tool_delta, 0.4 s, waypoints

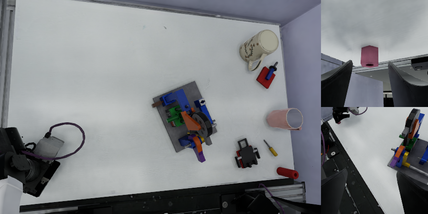R 358 381 -196, -85 22 49, 52 15 84, 76. L -248 670 -161, -10 97 -22, 89 -1 -45, 55. Camera 700, 23 97 12, 97 -23 0

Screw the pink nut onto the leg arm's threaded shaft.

R500500500500500500501 L501499509501501499501
